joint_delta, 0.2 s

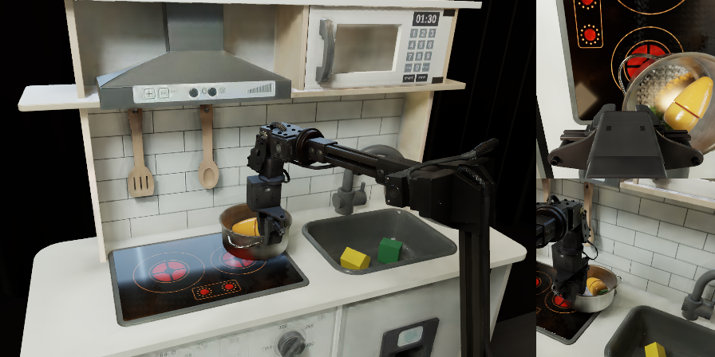R joints 12 13 -9 -2 83 -74, 351 66 121, 4 0 -100, 100 -7 4, 20. Camera -198 337 466, 83 -40 -39, -42 -91 3

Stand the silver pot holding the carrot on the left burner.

R499502511500486500501
